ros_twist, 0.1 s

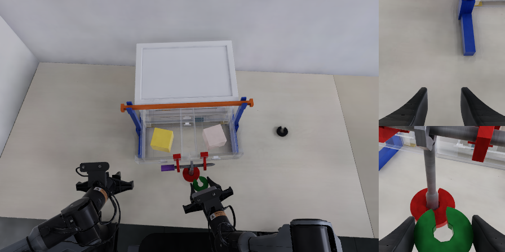R 172 -36 108, 80 34 -50, 40 -91 1, 53. L 174 249 157, 60 3 -80, 7 -100 2, 31. Camera 10 -6 937, 41 2 -91, 5 -100 0

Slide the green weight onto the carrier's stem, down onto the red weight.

right_twist: {linear: {x: 0.020, y: 0.015, z: -0.001}, angular: {x: 0.00, y: 0.00, z: 0.00}}
right_gripper: {position: 0.012}
left_twist: {linear: {x: 0.000, y: 0.000, z: 0.000}, angular: {x: 0.00, y: 0.00, z: 0.00}}
left_gripper: {position: 0.032}
